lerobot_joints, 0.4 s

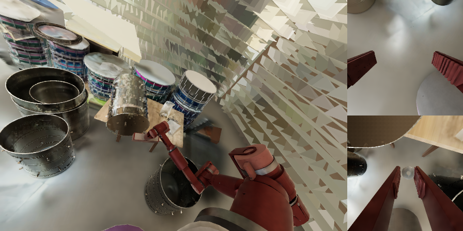R joints 140 -67 -97 -91 8 87 39, 570 -451 79, 31 -24 -92, -55 -84 3, 22. L joints 74 91 -77 -83 9 46 -16, 375 380 -107, 35 -3 -94, -1 -100 3, 92. Base. Head -48 55. Camera 280 -36 854, 32 -70 -63, -61 -67 43
{"right_j1.pos": 139.5, "right_j2.pos": -67.4, "right_j3.pos": -97.4, "right_j4.pos": -91.2, "right_j5.pos": 8.3, "right_j6.pos": 86.7, "right_j7.pos": 38.8, "right_grip.pos": 24, "left_j1.pos": 73.7, "left_j2.pos": 90.6, "left_j3.pos": -77.4, "left_j4.pos": -83.3, "left_j5.pos": 9.2, "left_j6.pos": 45.5, "left_j7.pos": -16.1, "left_grip.pos": 100, "forward.pos": 0.0, "left.pos": 0.0, "turn_left.pos": 0.0, "pan.pos": -47.9, "tilt.pos": 54.9}

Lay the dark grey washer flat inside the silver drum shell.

{"right_j1.pos": 145.1, "right_j2.pos": -68.5, "right_j3.pos": -112.8, "right_j4.pos": -91.2, "right_j5.pos": 4.1, "right_j6.pos": 83.1, "right_j7.pos": 50.2, "right_grip.pos": 21, "left_j1.pos": 73.7, "left_j2.pos": 90.6, "left_j3.pos": -77.4, "left_j4.pos": -83.3, "left_j5.pos": 9.2, "left_j6.pos": 45.5, "left_j7.pos": -16.1, "left_grip.pos": 100, "forward.pos": 0.0, "left.pos": 0.0, "turn_left.pos": 0.0, "pan.pos": -47.8, "tilt.pos": 54.9}
